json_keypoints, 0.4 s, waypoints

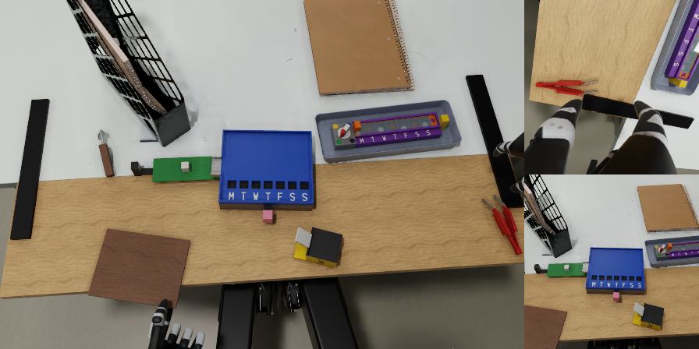R 484 -366 134, 15 5 -99, 92 36 15, 54, tips 11 32 210, 15 100 204, -3 54 137, -25 64 135, -47 75 135. L 283 214 4, 99 11 7, 7 1 -100, 33, tips 7 48 189, 16 134 185, 25 88 133, 47 95 126, 69 106 120. Camera 119 51 891, 42 0 -91, -1 -100 0
{"right": {"points": [466.4, -371.6, 252.2, 450.2, -379.4, 128.0, 517.9, -352.6, 139.3], "thumb": [10.5, 31.9, 210.2], "index": [15.5, 99.6, 203.6], "middle": [-2.6, 54.5, 137.4], "ring": [-25.4, 63.6, 135.4], "little": [-47.4, 74.8, 135.2]}, "left": {"points": [163.6, 200.5, -4.7, 284.3, 214.5, -22.9, 280.7, 214.0, 30.1], "thumb": [7.1, 47.7, 189.2], "index": [16.3, 133.5, 185.0], "middle": [25.2, 88.3, 133.3], "ring": [47.0, 95.1, 125.8], "little": [68.8, 106.4, 120.1]}}

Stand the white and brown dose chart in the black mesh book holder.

{"right": {"points": [466.2, -371.7, 252.1, 447.6, -380.5, 127.4, 520.4, -351.8, 139.7], "thumb": [10.5, 32.1, 210.2], "index": [15.4, 99.4, 203.6]}, "left": {"points": [173.9, 201.2, -5.1, 294.3, 215.4, -18.6, 291.3, 215.1, 24.8], "thumb": [7.5, 50.2, 190.2], "index": [16.4, 131.9, 184.8], "ring": [47.0, 95.1, 125.7]}}
